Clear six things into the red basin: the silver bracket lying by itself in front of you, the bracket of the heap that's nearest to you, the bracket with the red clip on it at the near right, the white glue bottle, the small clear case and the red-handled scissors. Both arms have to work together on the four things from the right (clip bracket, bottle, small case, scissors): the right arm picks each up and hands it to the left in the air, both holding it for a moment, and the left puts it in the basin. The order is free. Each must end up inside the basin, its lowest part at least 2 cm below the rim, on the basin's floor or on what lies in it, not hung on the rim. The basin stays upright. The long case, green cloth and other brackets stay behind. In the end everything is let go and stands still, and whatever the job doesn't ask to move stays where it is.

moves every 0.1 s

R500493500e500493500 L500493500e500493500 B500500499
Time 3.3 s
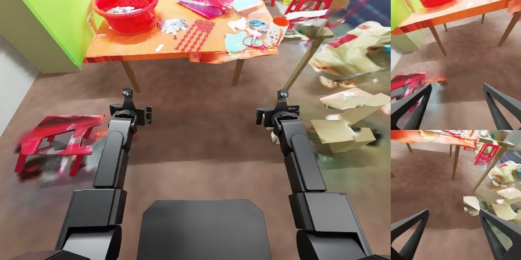C560 R578630351509553584599485499100e583606234 L438629353489553584599517502099e434606235

R499487500e499486500 L500484501e500486500
R498481500e499479500 L500477501e500479500
R499475500e499474500 L500472500e500473500
R499471499e500469500 L500468500e500469500
R499466499e500466500 L500464500e500465500
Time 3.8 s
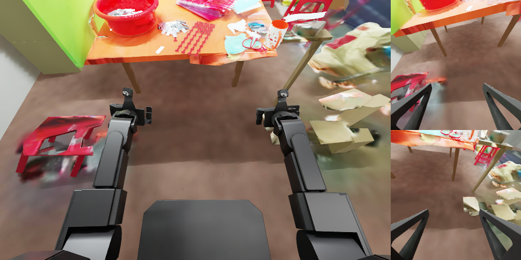C560 R577630349510554584599485498100e582605231 L437629351490553584599517501099e433605233

R499463500e499462500 L500461501e500462500
R499459501e499458500 L499457501e500458500
R500459501e499454500 L499456501e500454500
R500459501e499450500 L499456501e501450500
R501459501e499446500 L501456502e503446500
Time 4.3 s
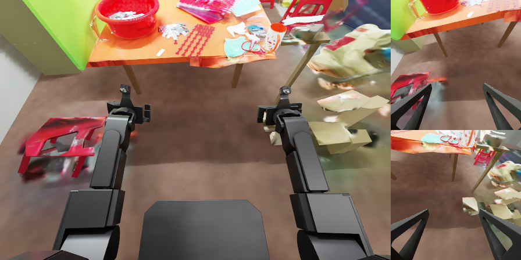C561 R577628348510554583599486498100e583607231 L437627350489554584599516502099e432607233

R500458501e498442500 L501457502e504443499
R499458502e496439500 L501456502e505439499
R499457502e495435500 L500454503e506435499
R499464503e494438499 L500461503e507439499
R500470503e493442499 L501467504e508442499
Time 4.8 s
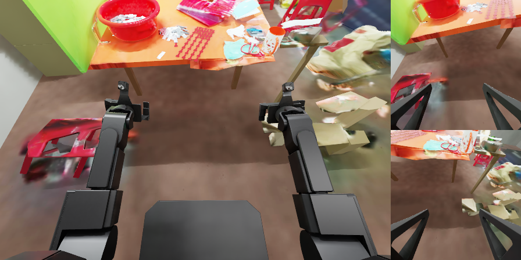C560 R571621350512554583599485496100e576604234 L431620355491554584599516500099e423603238

R500469503e492438499 L501466503e509438499
R500472502e492441499 L501469502e509441499
R500467502e492437499 L501465503e509437499
R500471502e492440499 L500469503e509440499
R500467503e492436499 L500464503e509436499
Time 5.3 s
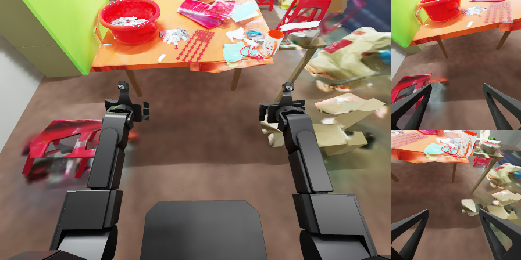C560 R578627352510554583599485497100e584610236 L438626355490554584599516501099e431609238

R500470502e492439499 L500467503e509439499
R500473503e492442499 L500470503e509442499
R500469503e492438499 L500466503e509438499
R500472502e492441499 L500469502e509441499
R500468502e492437499 L500465503e509437499
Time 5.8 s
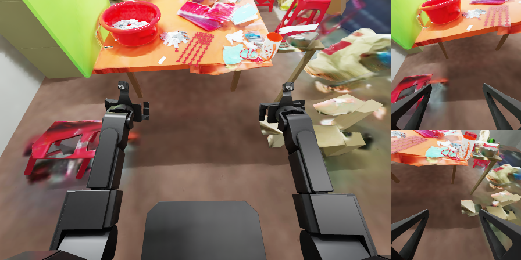C560 R575623347510554584599485497100e582606231 L435622350490554584599516502099e429606233

R500471502e492440499 L500469503e509440499
R500467502e492436499 L500464503e509436499
R500471502e492439499 L500467503e509439499
R500473503e492442499 L500470503e509442499
R500469503e492438499 L500466503e509438499
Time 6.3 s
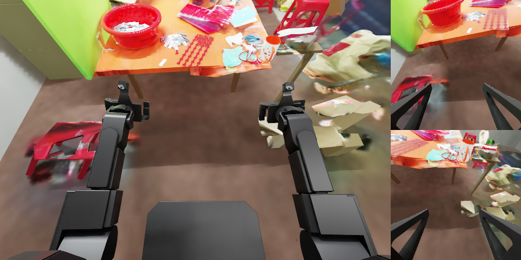C561 R575621347511554584599485497100e581604230 L435621350491553584599516501099e428604234

R500472502e492441499 L500470502e509441499
R500468502e492437499 L500465503e509437499
R500471502e492440499 L500469503e509440499
R500470502e492439499 L500468503e509439499
R500474502e492442499 L500471503e509442499
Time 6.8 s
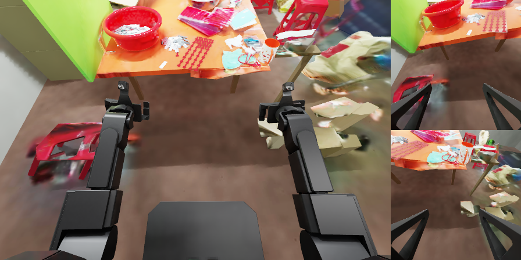C560 R577624349510554584599485497100e583607233 L437624352490554584599516501099e430607235

R500476502e492445499 L500473503e509445499
R500479502e492448499 L500476502e509448499
R500482501e492451499 L500479502e509451499
R500484501e492454499 L499481501e508454499
R500484500e492457499 L500482501e508457499
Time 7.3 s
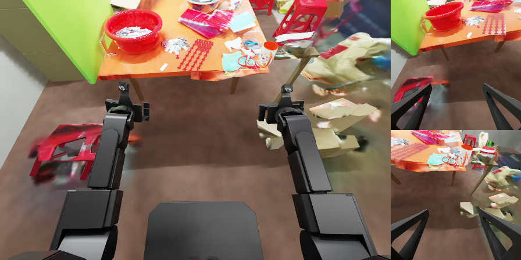C561 R577624347509553584599485499100e585605230 L437623349489552584599517502099e432605231

R500484501e493460499 L501482501e508460499
R499483501e493463499 L502482501e508463499
R498483500e493466500 L500482500e506465499
R497482501e493469500 L498482500e504468499
R499482500e494471500 L498483500e504471499
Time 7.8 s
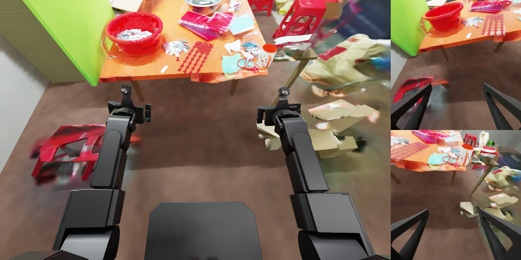C560 R576629350510554584599485498100e581606233 L436627354490552585599517501099e430606236

R501483500e496474500 L500484500e503474499
R502483500e498476499 L501484500e503476499
R500484500e499479500 L500483500e501479499
R499484500e499482500 L500484500e501482499
R499486500e499485500 L500486500e500485499
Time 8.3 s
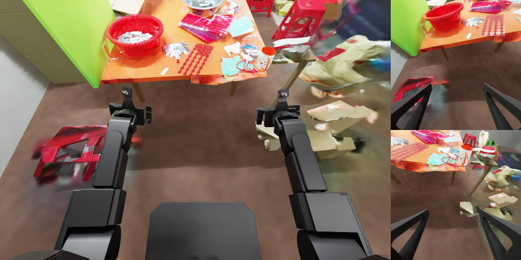C561 R577631349510554584599485498100e581607232 L437629352490553584599517501099e432606235

R499489500e499488500 L500489500e500488499
R499492500 L500492500
R499495500 L500495500
R499497500 L500497500
R499498500
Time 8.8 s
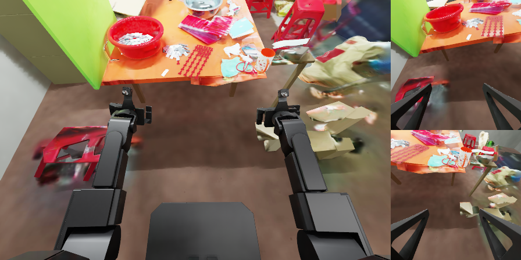C561 R575631348510554584599485498100e580606230 L435629350490553584599517501099e430606232

hold
R498499494498499500500 L502500494499501500460
R496498488496499501500 L503501488497502501460
R493495471491498502500 L507501471492504502460
R491497454485497502500 L511504455488506503478
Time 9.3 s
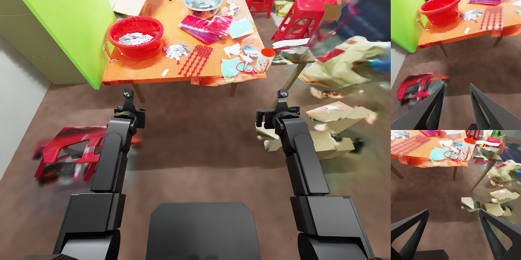C561 R573631341507564576599487502100e580606228 L437631344491561578598517497046e430606229

R491496440482495502500 L513503442485509504494
R491491437480495503500 L516502437483510504500
R495486436481495501500 L517498437485510504500
R496486437481495501500 L519499437484511503500
R496490442482495501500 L519501436483511503500
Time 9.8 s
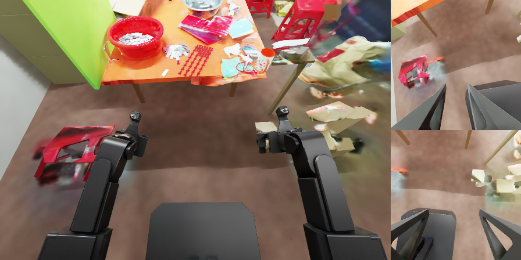C561 R566631313497588548599496512100e582606214 L444635315497582557596518479042e425604212

R497491449485495500500 L517501437484510504500
R500492465490496500500 L517501443485510503500
R502494477494497499500e521490490 L517501448486509502500
R504497488497499499500e522491497 L510499466492506501500
R503499493499497498500 L509499477496505500500
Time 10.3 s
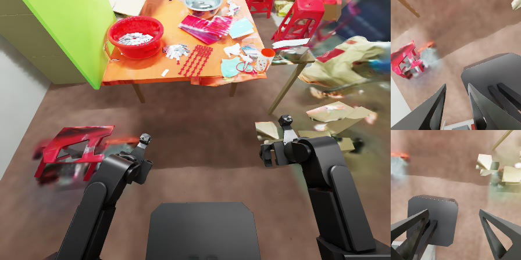C561 R565628298494595532599501516100e587603208 L450637289499594533592514462042e422601200

R500501494 L504499488498503501500
R499501494 L502499494
R500501494 L501499497
R500501494 L501499497
R501501496 L501499497
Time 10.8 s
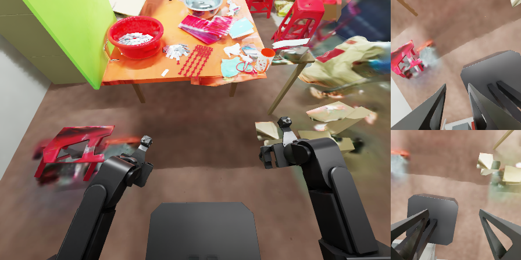C561 R564628297494595531599500517100e588603208 L451637288499595532591514461042e422601199

L501499497
L501500496
L500500497
hold
hold
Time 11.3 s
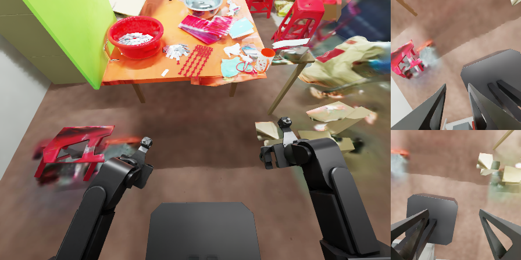C561 R565628297494595531598500517100e589602208 L451637287499595531591514460042e421600199

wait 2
B505500500
B510500500
B515500500
B519500500
B520500500
B521500501
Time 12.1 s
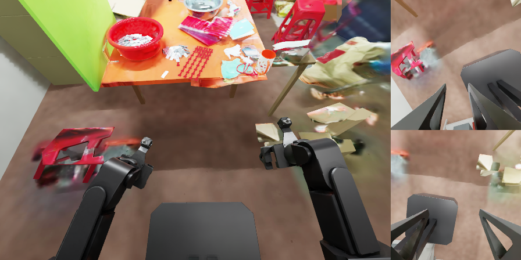C560 R565629300494595531598500518100e590603211 L452637290499595531591514460042e422600201

B521499501
B521499501
B521499501
B521499500
B520499500
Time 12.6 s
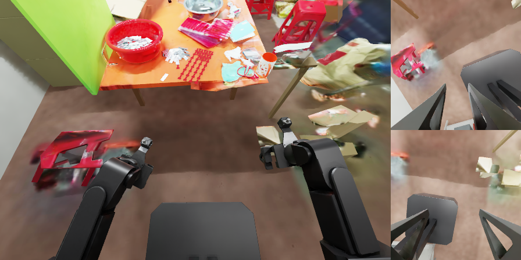C560 R565629298494595531599500517100e589603208 L451637288500595531591514460042e421601200

B520499501
B520499501
B520499501
B521499501
B521498501
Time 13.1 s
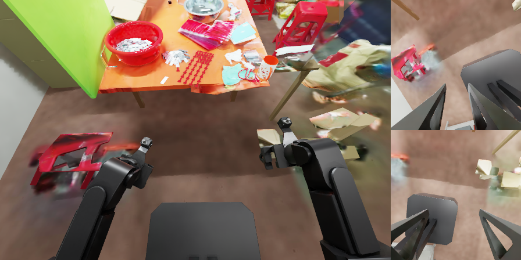C561 R565630298494595531598500518100e590604209 L452638288499595531591514460042e422601200

B521498500
B521498500
B521498501
B520498501
B520498501
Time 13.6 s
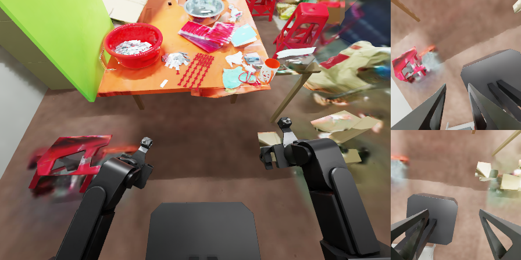C560 R565625302494595531598500518100e589599213 L452633292499595531591514460042e422597204

B520498501
B521499501
B521499501
B521499501
B521499500
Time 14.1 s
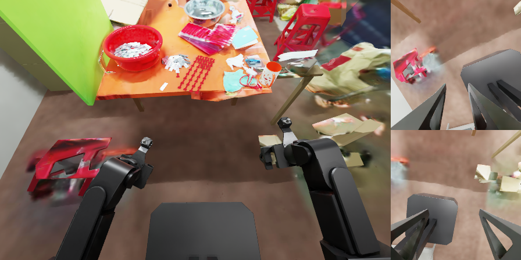C561 R566630297494595531598500518100e590604208 L453638287499595531591514460042e423602199

B521498500
B520498501
B520498501
B520498501
B521498501
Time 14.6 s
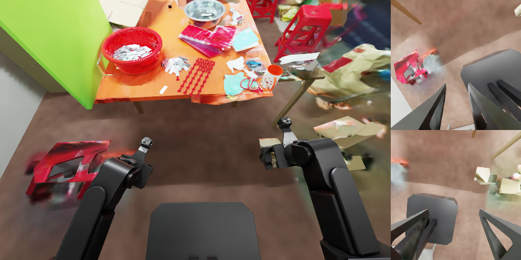C560 R563628298495595531599500515100e586601208 L450636290500595531590514458042e418599203

B521498501
B521498500
B521499500
B521499501
B520499501
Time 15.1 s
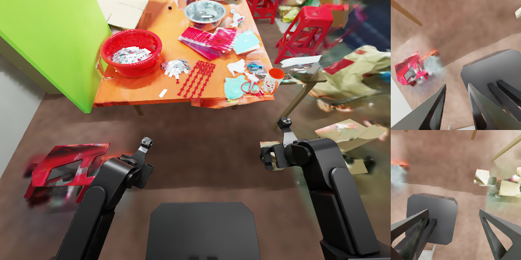C561 R566629297495595531599500516100e589602207 L452637288500595531590514459042e422600200

B520499501
B520498501
B521498501
B521498501
B521498501
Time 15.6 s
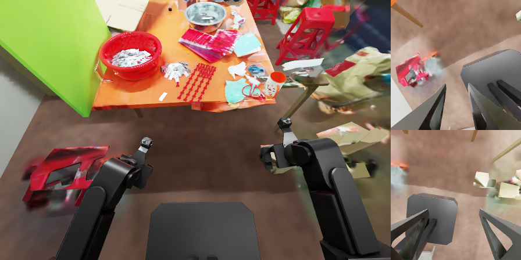C561 R569631301494595531598500518100e593605212 L455639290499595531591514460042e426603202

B521498501
B521499500
B520499500
B520499501
B520499501
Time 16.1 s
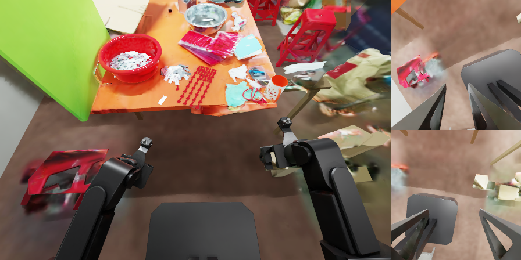C560 R566625299494595531598500519100e591599210 L452633288499595531591514461042e424596200

B521498501
B521498501
B521498501
B521498501
B521498500
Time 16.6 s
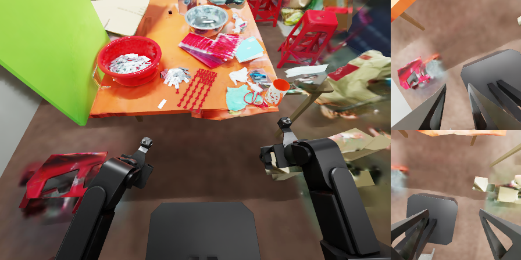C561 R563626294495595531599500517100e587599204 L450634285500595531590514459042e419597197

B520499501
B520499501
B520499501
B521498501
B521498500
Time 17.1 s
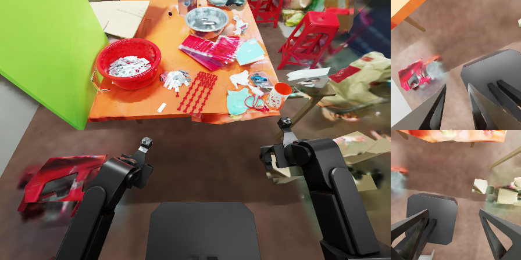C561 R567631297494595531598500519100e592605208 L453639285499595531591514461042e425602197

B521498500
B521498501
B521499501
B520499501
B520499501
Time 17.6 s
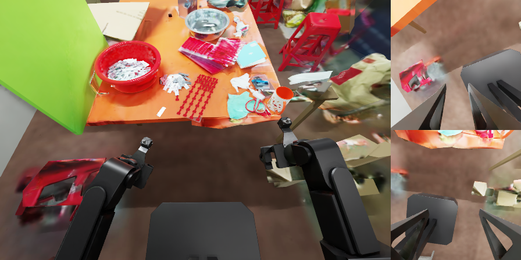C560 R568626299494595531598500518100e593600210 L455635288499595531591514461042e426598200

B520499501
B521498501
B521498501
B521498500
B521498500
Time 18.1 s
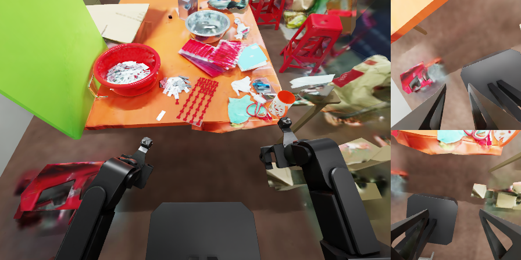C561 R566630297494595531599500517100e590603208 L452638288500595531590514460042e422601200

B521499501
B521499501
B521499501
B520499501
B520499501
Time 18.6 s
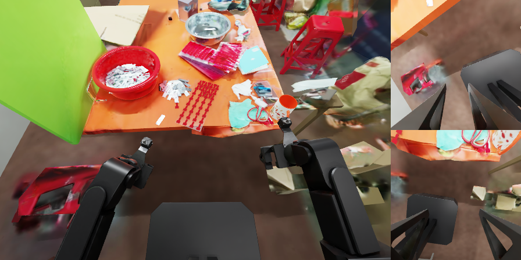C560 R564630297494595531599500517100e588603208 L451638288500595531591514460042e421601200

B520499501
B520498501
B521498500
B521498500
B521499501
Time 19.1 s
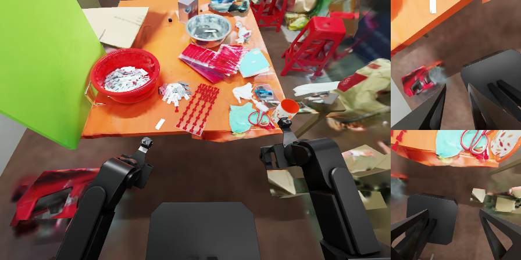C561 R566628297495595531599500517100e589602208 L452636288500595531590514459042e422600200

B521499501
B521499501
B521499501
B520499501
B520499501
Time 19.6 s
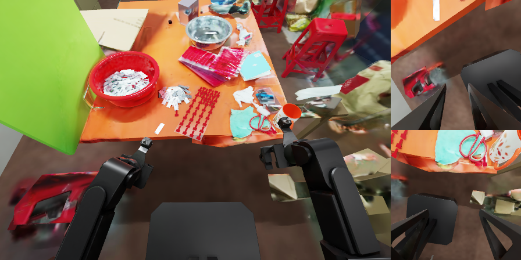C561 R567629296495595531599500517100e591602207 L454637287500595531590514459042e423600199

B520499501
B520499500
B521499500
B521499501
B521499501
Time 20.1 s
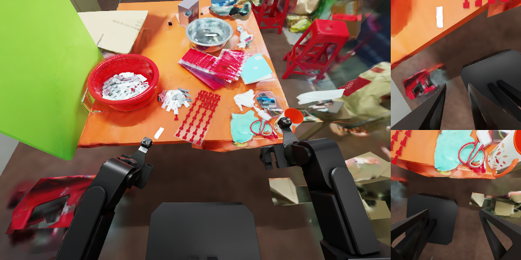C561 R565627295494595531598500518100e589600206 L451635285499595531591514460042e422598197

B521499501
B521499501
B521499501
B520499501
B520499501
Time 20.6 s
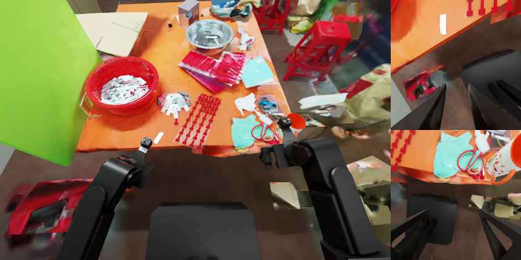C561 R566628296494595531599500517100e590602206 L452636286500595531590514460042e422600198

B520499501
B520499500
B521499501
B521499501
B521499501
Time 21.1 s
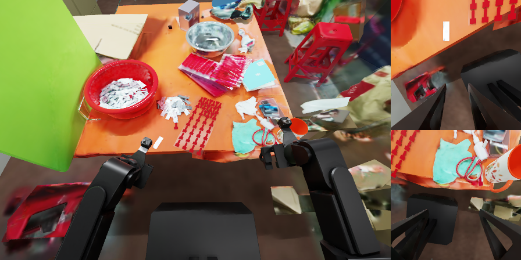C561 R568628298494595531598500518100e592602209 L455636288499595531591514460042e425600200

B521499501
B521499501
B521499500
B521499500
B520499501
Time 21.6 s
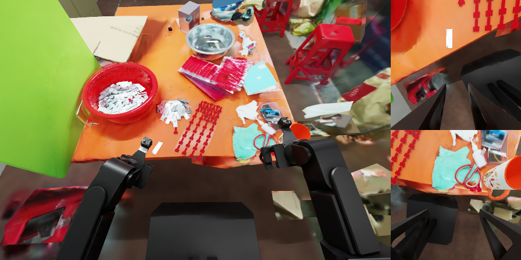C560 R566628299495595531599500517100e589602209 L452636290500595531590514459042e422600202

B520499501
B520499501
B520499501
B521499501
B521499500
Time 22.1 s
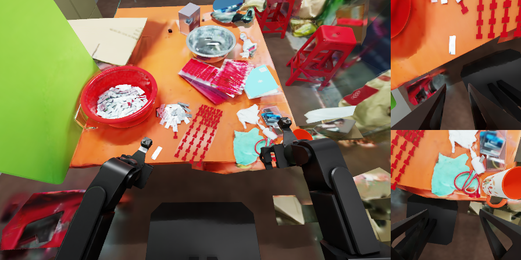C561 R564629297494595531599500517100e588603207 L451637287500595531591514460042e420601199

B521499500
B521499501
B521499501
B520499501
B520499501
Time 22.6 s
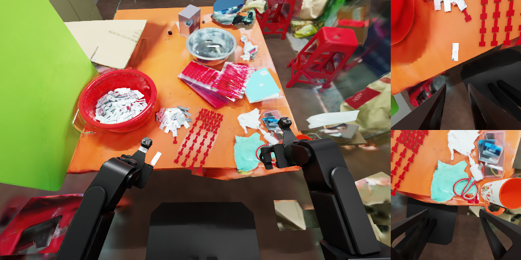C561 R566628296495595531599500517100e590602206 L453636287500595531590514459042e422600199

B520499501
B521499501
B521500501
B521500501
B521500501
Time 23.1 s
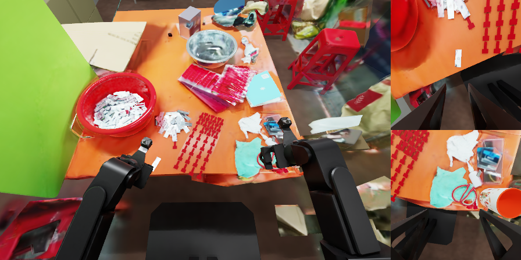C560 R566628300494595531598500518100e590602211 L453637291499595531591514460042e423600202

B521500500
B520500500
B520500501
B520500501
B521500501
